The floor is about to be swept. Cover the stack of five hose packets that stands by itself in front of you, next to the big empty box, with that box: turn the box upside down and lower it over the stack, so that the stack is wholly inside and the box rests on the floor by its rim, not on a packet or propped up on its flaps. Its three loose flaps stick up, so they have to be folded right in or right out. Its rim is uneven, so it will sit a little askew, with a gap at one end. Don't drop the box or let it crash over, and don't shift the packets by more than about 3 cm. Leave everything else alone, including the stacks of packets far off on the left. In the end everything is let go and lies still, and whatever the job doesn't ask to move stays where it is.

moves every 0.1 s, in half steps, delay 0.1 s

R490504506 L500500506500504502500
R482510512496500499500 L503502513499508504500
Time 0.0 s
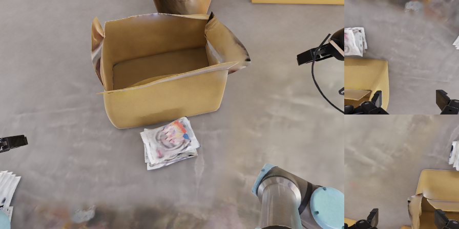C560 R586639368491588547402501478088 L372639310489588546403500477087

R473514518 L503502519499512506500
R468520521492500498500 L504502524498514508500
R465520524492502498500 L503502528498516508500
R463520524492502498500 L505502528498516508500
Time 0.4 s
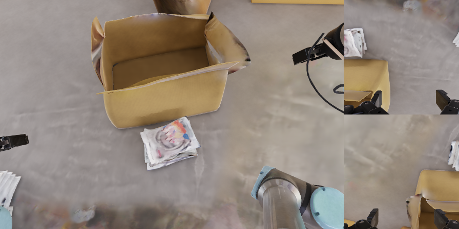C560 R583641370491589545402501478088 L372639312489588546402498481087

R463520526492502498500 L505502528498516508500
R465516522494500499500 L504502526498514508500
R465516522494500499500 L504502526496514507500
R465516522494500499500 L504502526496514507500
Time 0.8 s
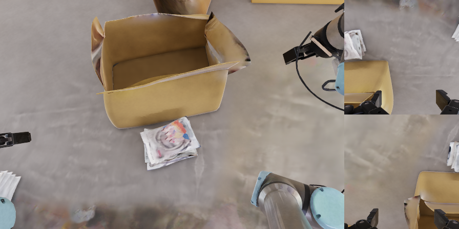C560 R579643373492590542402501478088 L373639315489588546401495487087

R465516524492500498500 L503502528496516507500
R463518526492502498500 L505502528498516508500
R463518526492502498500 L505502528498516508500
R463518526492502498500 L505502528498516510500
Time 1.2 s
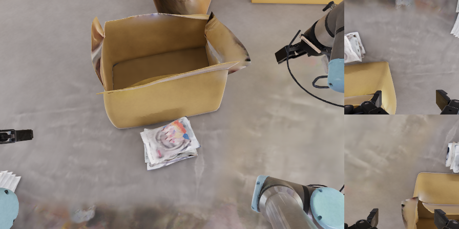C560 R575646375492592539402501479088 L373640318489589545401491494087

R463518526492502498500 L505502528498518510500
R465516522494500499500 L504502526498516508500
R465516522494500500494 L504502526498516508500
R465516524494500500494 L503502528498516508500
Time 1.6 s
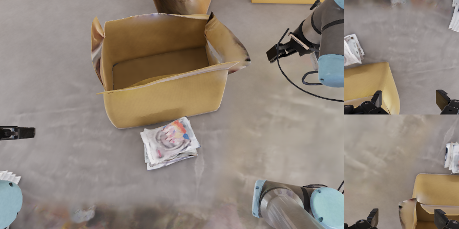C560 R570648378493593536402501479088 L373640321489589545401488500087

R465516524494500500494 L505502528498516508500
R465518526492502498490 L505502528498516508500
R463518526492502498500 L505502528498516508500
R463518526492502498500 L505502528498516508500
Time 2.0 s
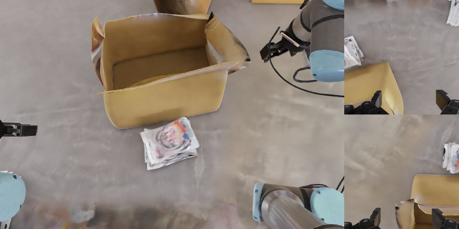C560 R566650381493594534402500479082 L374641324489589545401485507087

R463518526492500498500 L505502528496516507500
R465516524494500499500 L504502526496514507500
R465516524494500499500 L504502526496514507500
R465516524 L503502528498516508500
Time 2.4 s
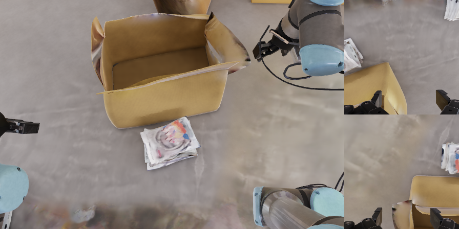C560 R562653384494595530402500480078 L374641328489589544403482513087

R465518524494502499500 L505502528498516508500
R463518524494502499500 L505502528498516508500
R463518526492502498500 L505502528498516508500
R463518526492500498500 L505502528498516508500
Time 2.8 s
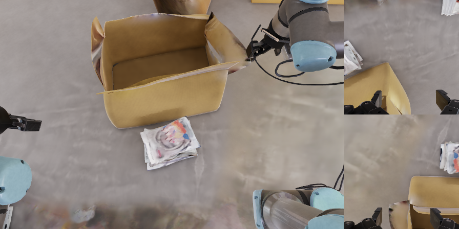C560 R557655387495596528402500480078 L375641331489589544404479520087

R463518526492500498500 L505502530498516510500
R465516522492500498500 L504502526498516508500
R465516522494500499500 L504502526498516508500
R465516522494502499500 L504502526498516508500
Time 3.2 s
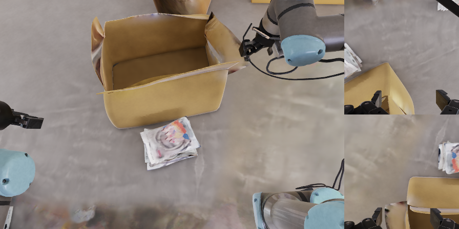C560 R553657390495597525402500480078 L375642334489589544407476526087

R463518524494502499500 L505502528498516508500
R463518526492502498500 L505502528498516508500
R463520526492502500500 L505502528498516508500
R463520526492500500500 L505502528496516507500
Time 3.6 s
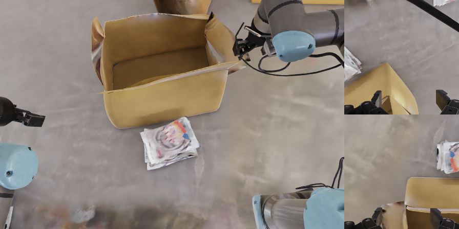C560 R549659392496597522402500481078 L376642337489589543409473532087

R463520526492500500500 L505504528496516507500
R465516522494500499500 L504502526496516507500
R465516522494500499500 L504504526498516508495
R465516522492500498500 L506502526498516508495
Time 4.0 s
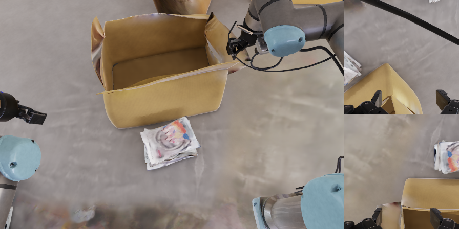C560 R544662395496598519402500481078 L376643340489590543412471539087

R463518524492502498500 L505502528498516508495
R463518524492502498500 L505502528498516508490
R463520526492502498500 L505504530498516508500
R461520525492502498500 L505504530498516508500
